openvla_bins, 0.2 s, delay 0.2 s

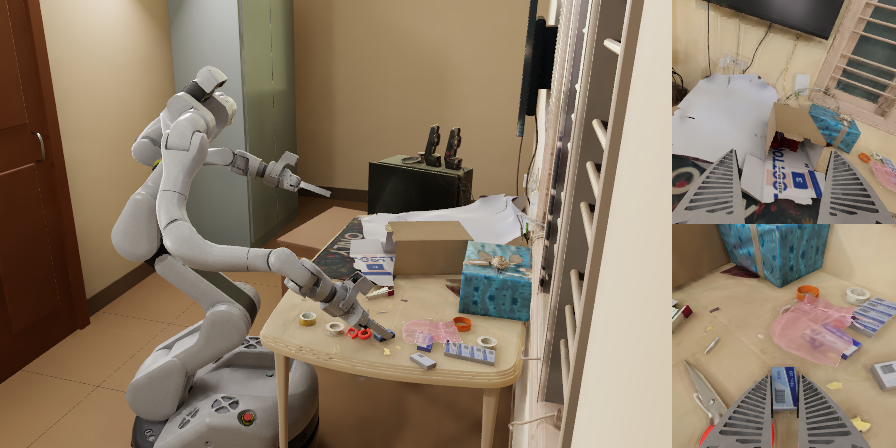R 136 308 1711, 64 52 56, 47 30 -83, 33. L -28 -110 2191, 94 34 0, -1 4 -100, 119. Camera 894, 0 -94 -34

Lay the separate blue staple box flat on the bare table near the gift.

125 123 125 128 128 128 60 128 128 128 128 128 128 252
